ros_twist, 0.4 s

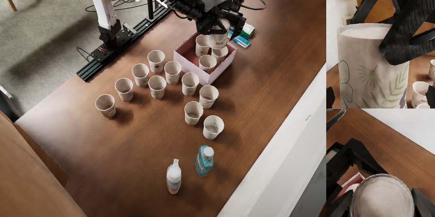R 415 -85 303, 58 56 -59, 70 -72 0, 54. L 407 -68 251, 25 -97 -1, -97 -25 3, 91. Camera 665 -661 871, -30 35 -89, 76 65 0

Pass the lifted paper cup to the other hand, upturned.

right_twist: {linear: {x: -0.007, y: 0.027, z: 0.000}, angular: {x: 0.00, y: 0.00, z: 0.00}}
right_gripper: {position: 0.048}
left_twist: {linear: {x: 0.000, y: 0.000, z: 0.000}, angular: {x: 0.00, y: 0.00, z: 0.00}}
left_gripper: {position: 0.092}
